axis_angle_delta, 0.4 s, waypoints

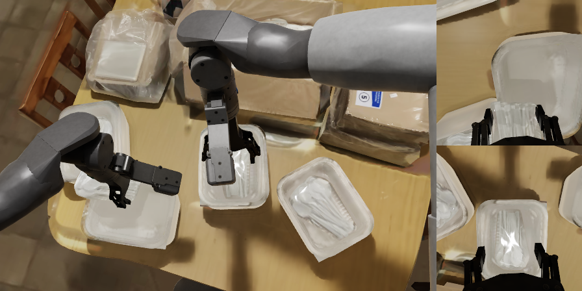R 361 -78 182, -34 4 -94, 23 97 -4, 72. L 397 141 117, 0 1 -100, -88 47 0, 63. Camera 141 -48 916, 33 -2 -94, -30 -95 -9

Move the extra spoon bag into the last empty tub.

right position: 0.0 0.0 0.0; rotation: -0.42 -0.44 0.79 0.1; gripper: 7.2
left position: -4.3 -1.5 -0.8; rotation: -0.07 0.06 1.00 3.2; gripper: 2.1
